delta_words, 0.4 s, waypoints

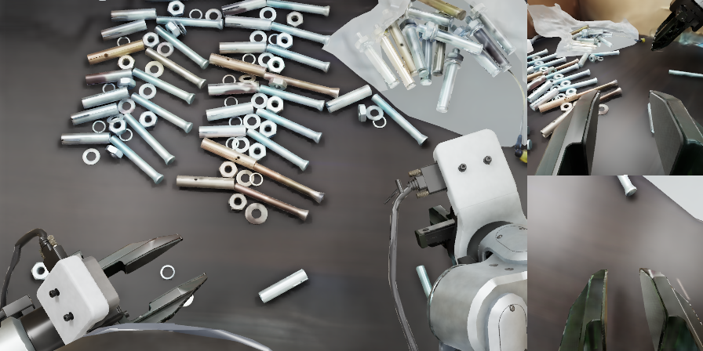R 168 715 199, -12 83 54, 96 -3 27, 21. L -65 658 139, 84 14 52, 53 0 -85, 33. Camera 759, 0 95 31, 100 0 0

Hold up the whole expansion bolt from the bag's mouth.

R right 7 down 2 away 84 cw 24 tipleft 2 open 1 L left 4 down 1 away 2 tipaway 0 open 1
